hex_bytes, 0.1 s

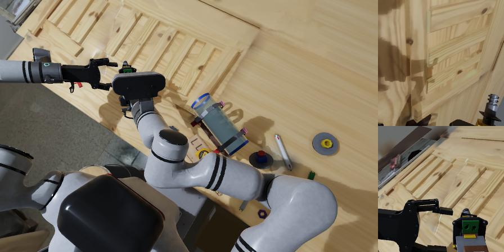R -216 517 209, -47 65 60, 88 40 26, 30. L -300 542 281, 83 53 19, 29 -68 67, 64. Camera 763, -10 97 20, 99 10 0

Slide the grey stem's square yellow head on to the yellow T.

800800800800800800FFF808804810800800800023
